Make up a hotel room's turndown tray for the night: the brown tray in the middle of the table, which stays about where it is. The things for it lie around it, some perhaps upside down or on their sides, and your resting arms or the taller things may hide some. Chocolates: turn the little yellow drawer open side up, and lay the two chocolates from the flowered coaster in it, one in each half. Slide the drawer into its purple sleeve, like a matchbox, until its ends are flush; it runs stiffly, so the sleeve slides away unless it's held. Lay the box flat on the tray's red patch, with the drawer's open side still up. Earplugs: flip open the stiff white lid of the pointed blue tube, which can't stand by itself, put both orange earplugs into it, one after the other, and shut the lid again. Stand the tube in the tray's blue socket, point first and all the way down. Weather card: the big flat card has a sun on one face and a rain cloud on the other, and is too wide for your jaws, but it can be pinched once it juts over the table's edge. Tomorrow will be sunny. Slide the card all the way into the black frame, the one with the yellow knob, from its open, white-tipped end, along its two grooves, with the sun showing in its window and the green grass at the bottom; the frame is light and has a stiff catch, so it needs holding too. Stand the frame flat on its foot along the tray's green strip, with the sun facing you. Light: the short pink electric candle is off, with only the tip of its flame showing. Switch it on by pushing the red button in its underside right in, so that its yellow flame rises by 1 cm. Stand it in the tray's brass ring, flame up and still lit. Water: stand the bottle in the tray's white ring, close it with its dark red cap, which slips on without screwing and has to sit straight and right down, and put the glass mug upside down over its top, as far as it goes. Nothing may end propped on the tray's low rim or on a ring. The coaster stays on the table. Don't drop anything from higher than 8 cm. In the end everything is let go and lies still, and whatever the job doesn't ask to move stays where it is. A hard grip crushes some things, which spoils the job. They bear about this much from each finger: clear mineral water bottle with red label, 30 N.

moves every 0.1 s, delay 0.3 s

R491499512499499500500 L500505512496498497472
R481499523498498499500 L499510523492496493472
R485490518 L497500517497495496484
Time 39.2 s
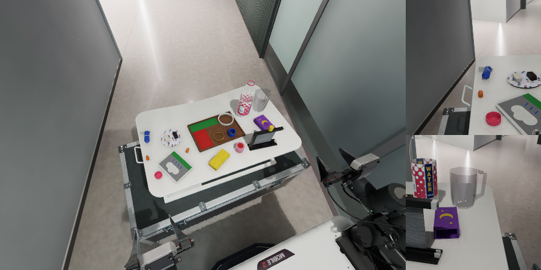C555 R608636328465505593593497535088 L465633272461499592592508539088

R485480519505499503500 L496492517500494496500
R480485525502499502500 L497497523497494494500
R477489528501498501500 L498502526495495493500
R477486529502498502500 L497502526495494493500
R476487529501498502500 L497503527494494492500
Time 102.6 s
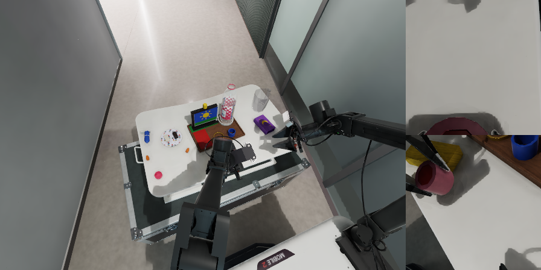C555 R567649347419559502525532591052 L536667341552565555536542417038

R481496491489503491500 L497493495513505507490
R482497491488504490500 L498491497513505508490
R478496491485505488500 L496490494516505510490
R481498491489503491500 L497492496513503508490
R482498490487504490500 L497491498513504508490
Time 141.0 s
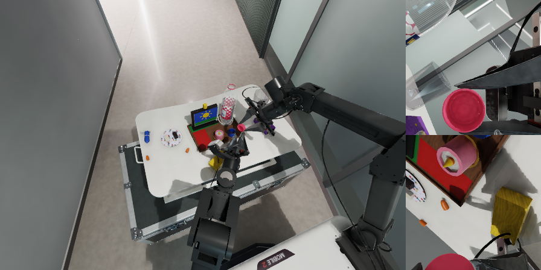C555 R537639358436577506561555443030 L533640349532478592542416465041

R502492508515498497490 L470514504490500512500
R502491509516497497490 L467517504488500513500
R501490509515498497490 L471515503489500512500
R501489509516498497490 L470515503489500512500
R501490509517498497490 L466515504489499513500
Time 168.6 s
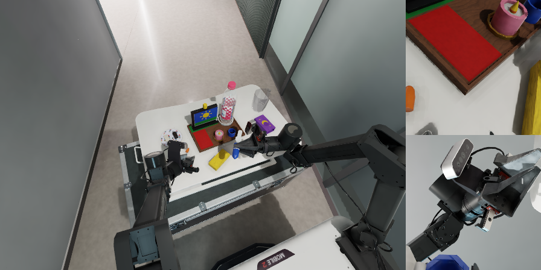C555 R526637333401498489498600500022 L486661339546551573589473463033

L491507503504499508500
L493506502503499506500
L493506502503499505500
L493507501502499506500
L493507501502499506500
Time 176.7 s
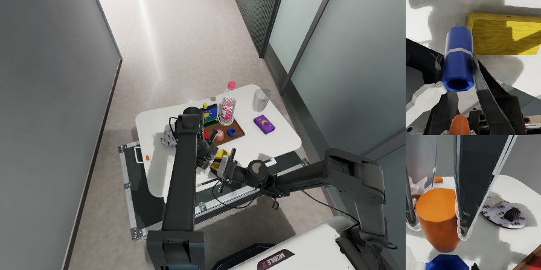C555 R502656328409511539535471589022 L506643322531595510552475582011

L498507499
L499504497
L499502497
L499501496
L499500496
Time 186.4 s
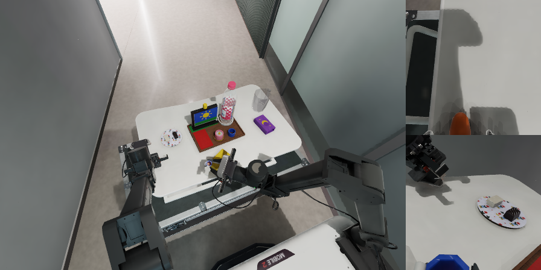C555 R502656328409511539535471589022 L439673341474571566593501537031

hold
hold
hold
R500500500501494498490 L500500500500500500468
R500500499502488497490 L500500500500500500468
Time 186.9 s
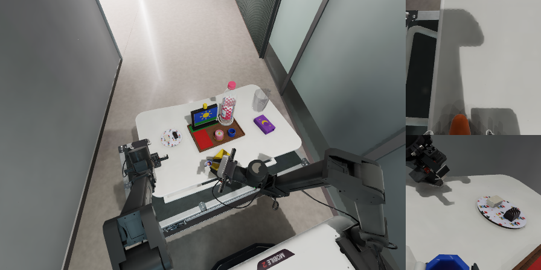C555 R502656328409511539535471589022 L438673342473571566593501537031

R500500499503483495490 L500500500500500500482
R500500499504482494490 L500500500500500500489
R499501496504482493490 L500500500500500500489
R499502495503483493490 L500500500500500500489
R500502496502489496490
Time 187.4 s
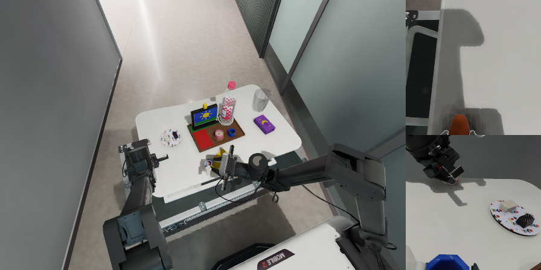C555 R502656328404514525520469593022 L438673342473571565593501537011

R501502498501495498490
L503487499499499498490
L506473498498499496490
L518472493495496490490
L528480490493493485490
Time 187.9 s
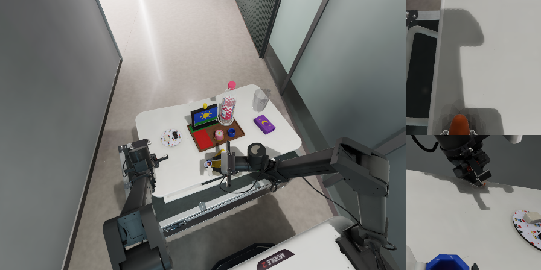C555 R501657327402519509501465594022 L439673342473571565593501537011

L536491485489492482490
L536493484488492481490
L534489484489491480490
L534488484490491480490
L536489484490491480490
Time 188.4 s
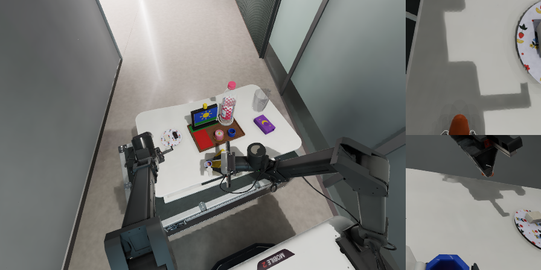C555 R502657327402519508501465594022 L449663340481580556588489545011

L536489484489492481490
L536488484489492481490
L535489483488491480490
L536492483488491480490
L536493482488491480490
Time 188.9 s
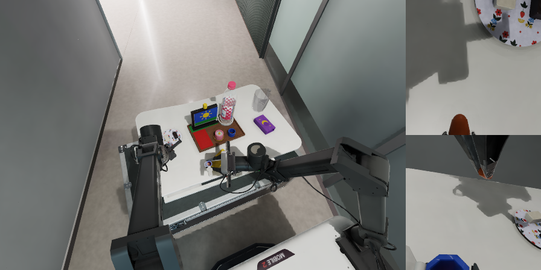C555 R502657327402519508501465594022 L464656335499590543576472559011

L537491483488491480490
L536490484488492480490
L536490484487492480490
L536490483487492480490
L537489483487491480490
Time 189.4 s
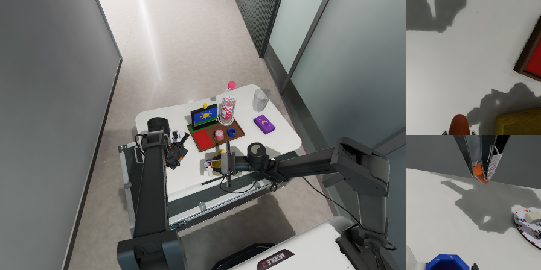C555 R502657327402519508501465594022 L480650330521593531557463573011

L537488484488491480490
L524493488492494487490
L521493489492495488490
L521491488492495488490
L523489488492495487490
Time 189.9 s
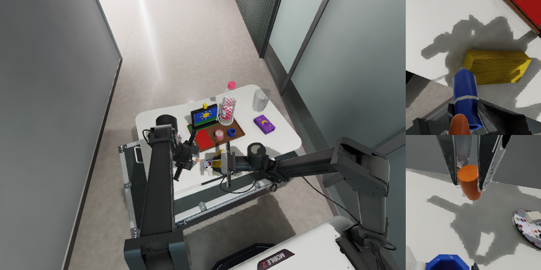C555 R502657327402519508501465594022 L495645325543588521536462585011

L516492491495497491490
L513497492495497492490
L513500494495497492490
L513500495495498492490
L508502497497499494490
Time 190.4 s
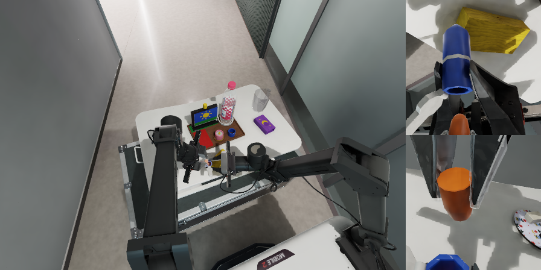C555 R502657327402519508501465594022 L502643323553583518524465590011

L503505498498499496490
L500507499498499498490
L500507499498500498490
L500508499498500498490
L501505497497500498490
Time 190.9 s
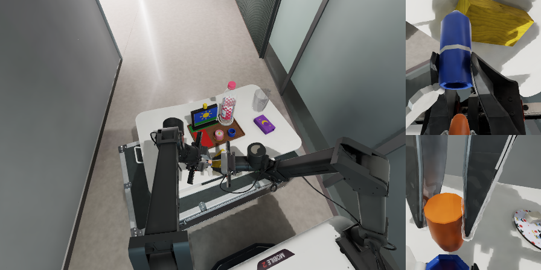C555 R502657327402519508501465594022 L505644323558580517520466592011

L502502496498500498490
L501501496498500498490
L501500496
L502500496
L502500496
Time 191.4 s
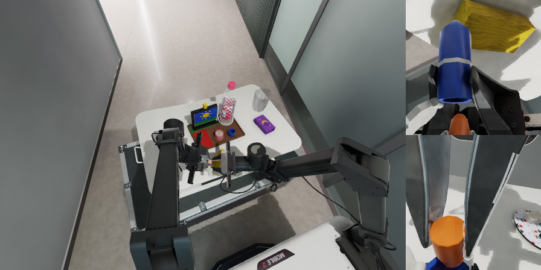C555 R502657327402519508501465594022 L505646324558580517519466592012

L502500496
L501500497
hold
hold
hold
hold
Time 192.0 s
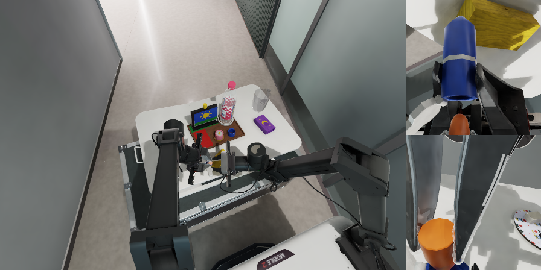C555 R502657327402519508501465594022 L506646323559579516519467593012

L500502501
L500504502499499500490
L500506503
L499507504
L499507504
L499506503
L499506503
L499507503
L499508503
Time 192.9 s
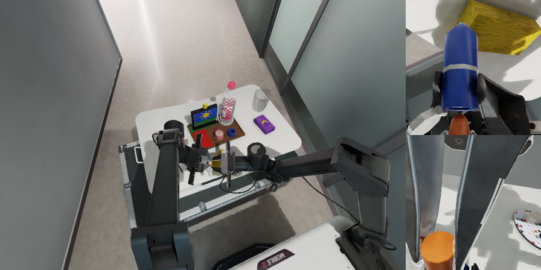C555 R502657327402519508501465594022 L506648324559579515518468593012

L498507503
L499505503
L499503502
L500502502
L500502502
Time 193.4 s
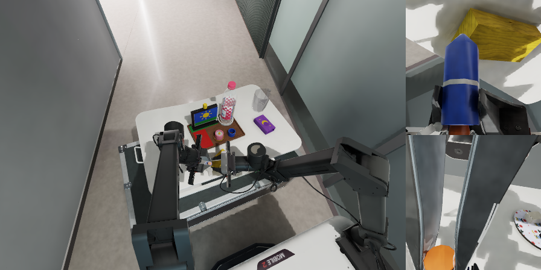C555 R502657327402519508501465594022 L505650324559579515518468593012

L500502502
L500501501
hold
hold
L499500501500500500514
L500500500500500500511
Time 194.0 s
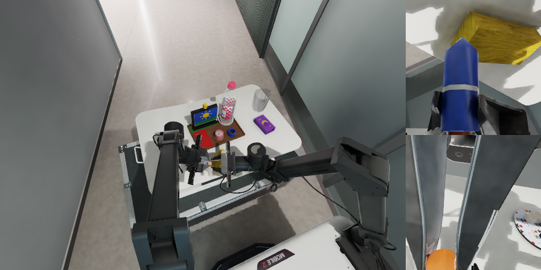C555 R502657327402519508501465594022 L505651325559579516518468593012

L500500500500500500507
hold
hold
hold
hold
hold
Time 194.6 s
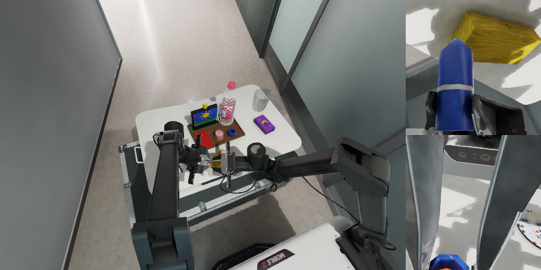C555 R502657326402519507500465594022 L505651325559579516518468593021

L502493496
L505485493
L504478488
L502473486
R508496499 L498475479502500500478
R516492499499500500490 L495479471501500499478
R518491498 L495482473501500499491
R505489507498499499490 L486488477501495495500
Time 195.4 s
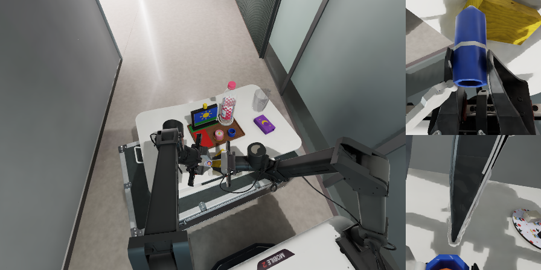C555 R502656327402519509501465594022 L506643320559579515518469593015

R492487514497498499490 L479495478501492492500
R492492510497499498490 L483497487502494493500
R489501506498499498490 L491503506503496495500
R484506505498499497490 L496508517503498495500
R483505505 L495512519502497495500
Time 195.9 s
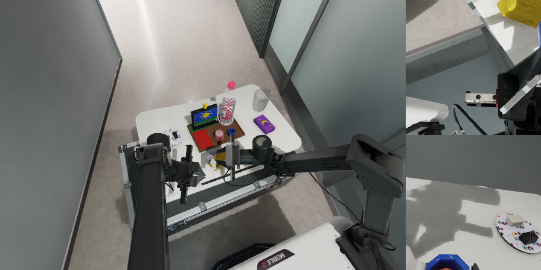C555 R504649332402518510503465594022 L499639307562577518508471595000

R490508502498499498490 L497506513502498497500
R496509500 L500502512503499498500
R499508499 L502502513502500498500
R500506498 L502503513
R500506498 L502502511
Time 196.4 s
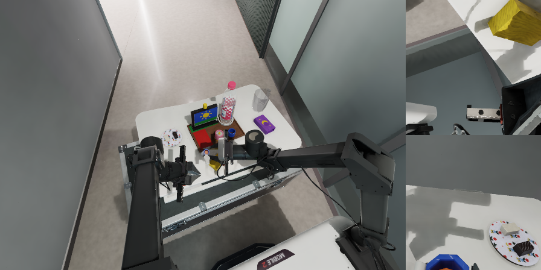C555 R499648335402519509502466594022 L496643311564574521503469595000

R500506498 L503501510
R500506498 L503501511
R500505498 L503501511
R500503498 L503501510
R500502499 L502499507
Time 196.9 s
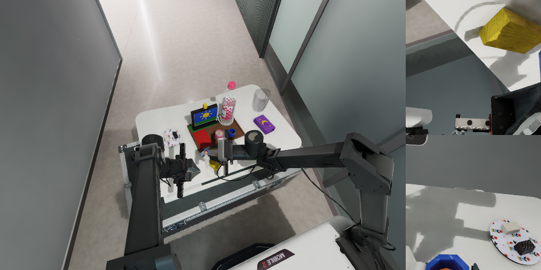C555 R499649335402519509502466594022 L496645315565573522503470595000

L502498504
L502497503
L502497504
L502497503
L502497503
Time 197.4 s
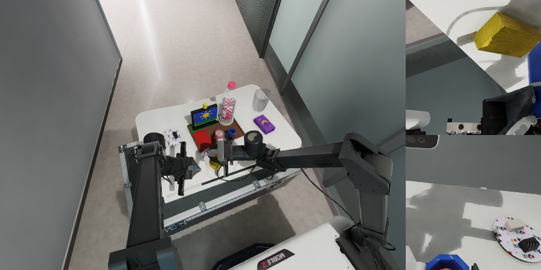C555 R499650334402520508501467594022 L496647317565573522503469595000

L501498503
L501499502
hold
hold
hold
hold
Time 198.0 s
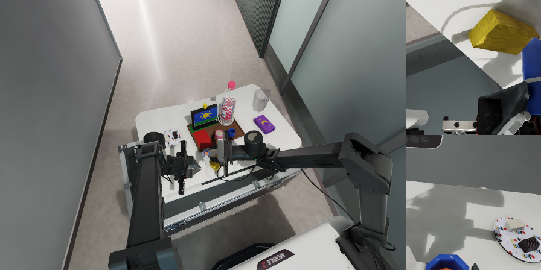C555 R499650334402520508501467594022 L497646317565572523502468595000

L504504501
L507508503
L510511504501499500500
L510511504
L508505504
L507498504
L504491503
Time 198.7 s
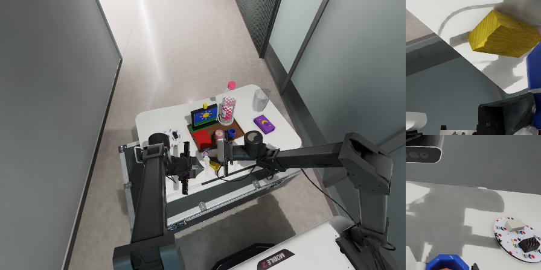C555 R499650334402520508501467594022 L500649318566572523502468595000

L502485503
L501482505
L502482507
L502485510
L502489511
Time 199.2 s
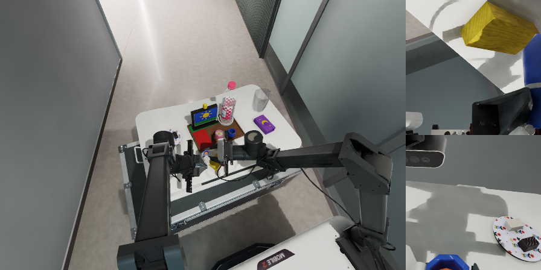C555 R499650335402520509501467594022 L502647320565572524501468595000

L501491513
L501492514
L500495515
L500498515
L499503515
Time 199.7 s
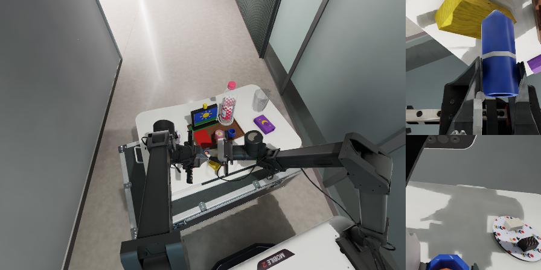C555 R499650335402520509502467594022 L503641326565572524501467594000

R499499497 L499506516
R499498497 L498508512
R499497497 L497509509
R499496498 L495509507
R499496498 L494508507502499503500
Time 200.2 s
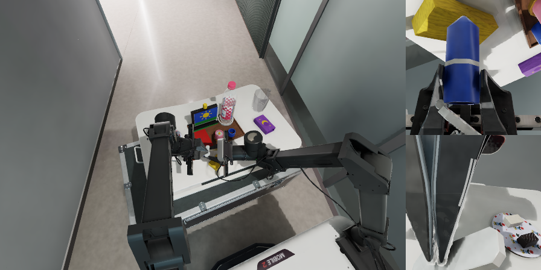C555 R499651335403521510502468595022 L503641332566572523501468595000

R499496500 L494506505501499503500
R500496502 L495505504501499503500
R500497502 L497500501500500503500
R500497502 L499495498500500503500
R500498502 L493489495500499503500
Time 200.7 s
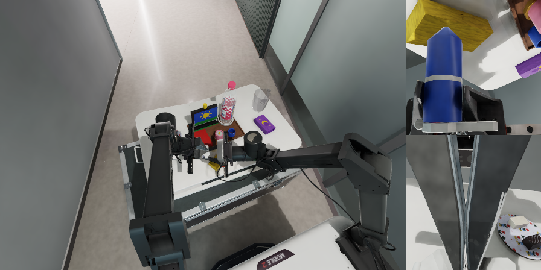C555 R499651334403521508501468595022 L503643334567571524501467594000

R500500502 L487484493500499503500
R501501504 L483478492
R502503505499503498490 L479476491
R502503505499503498490 L486486492
R502502503 L495496495
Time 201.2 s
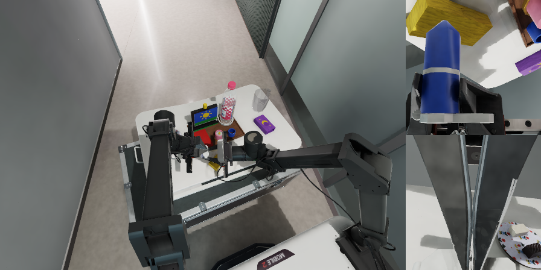C555 R498649333402519506500467594022 L502639333566571524501467595000

R501501502 L499500497
hold
hold
hold
hold
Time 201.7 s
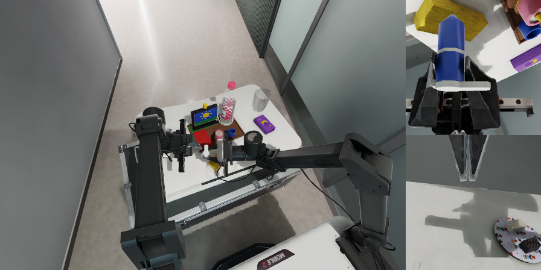C555 R499650334402520508501467594022 L497634331565572525501467594000

hold
hold
R509496511498503500490
R518491523495505499490
R517491521494505499490
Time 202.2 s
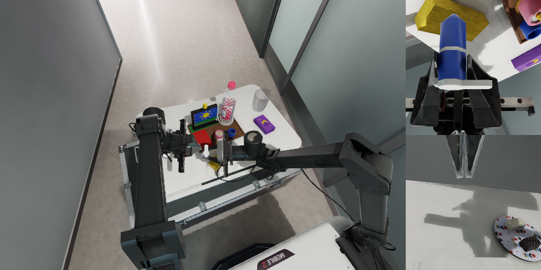C555 R499650334403521509501467595022 L497634331565572524501467594000

R517494521493505499490
R518497521492506499490
R522496526491507499490
R517497519493505499490
R516501518493505499490
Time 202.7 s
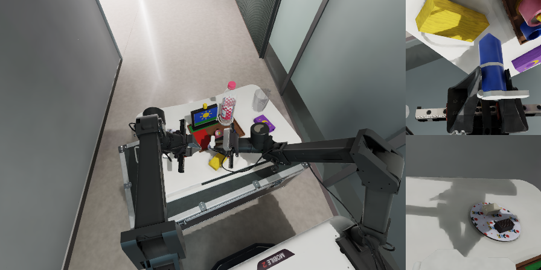C555 R506647343404523515509474596022 L497634331565572524501467594000

R517503521492505499490
R522503528492507499490
R517502521494505499490
R515506518494504499490
R515508519493504500490
